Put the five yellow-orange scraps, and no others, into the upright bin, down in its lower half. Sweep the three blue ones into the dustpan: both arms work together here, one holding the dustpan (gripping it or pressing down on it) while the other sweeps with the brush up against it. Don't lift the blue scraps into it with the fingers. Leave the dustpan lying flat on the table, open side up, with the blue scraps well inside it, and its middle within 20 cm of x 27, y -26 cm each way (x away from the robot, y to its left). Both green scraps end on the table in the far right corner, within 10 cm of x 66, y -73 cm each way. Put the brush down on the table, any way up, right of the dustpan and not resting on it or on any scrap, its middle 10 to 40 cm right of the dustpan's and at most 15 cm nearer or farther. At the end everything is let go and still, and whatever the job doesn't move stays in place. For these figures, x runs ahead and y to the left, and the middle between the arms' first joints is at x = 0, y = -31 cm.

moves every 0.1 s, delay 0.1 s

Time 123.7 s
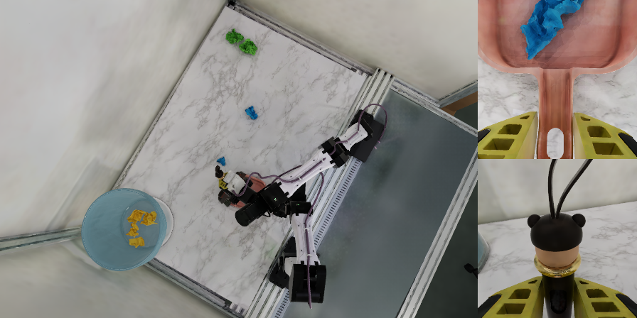C583 R485788277428537559564502577022 L534828253460591511535504594025

R502507497501497496490 L495491505503500504490
R501506497500497496490 L494493507503500504490
R501506496500497497490 L494494507503500504490
R501506496500497497490 L494495507503500504490
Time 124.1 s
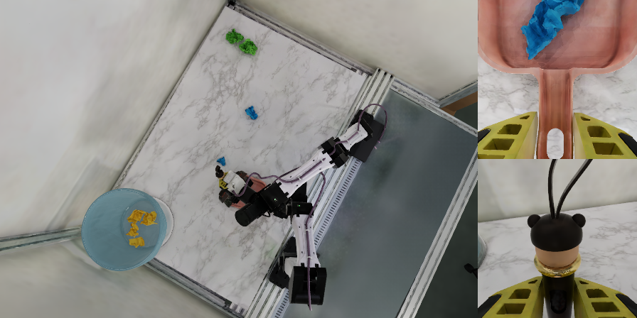C583 R485788277429537560564501576022 L535827252460591511535504593025

R501506496500498497490 L494495506503500504490
R500505497500498497490 L494496506503500504490
R500504497 L495497505502501503490
R500503497 L496498504501501503490
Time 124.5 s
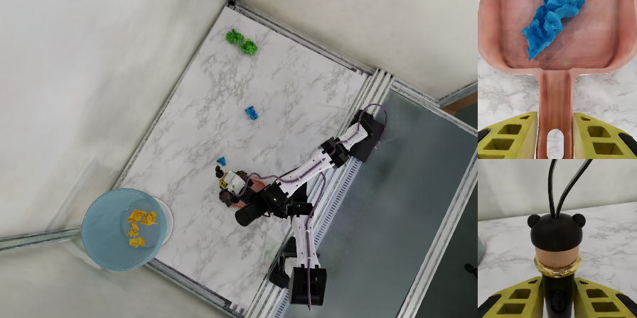C583 R485789277429537560564500577022 L534826253459590512535503594025

R500503497 L497499503
R500503497 L498500503
R500503497 L500501502
R500503497 L501501502
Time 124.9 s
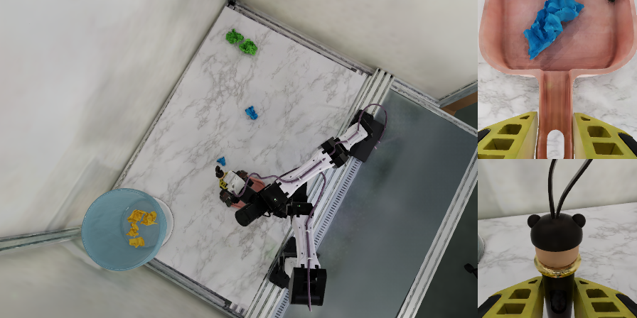C583 R486789277429538560564498577022 L533825253456589513535504594025

R499503497 L502502502
R499503498 L502502501
R500503498 L502502501
R500503498 L502502501
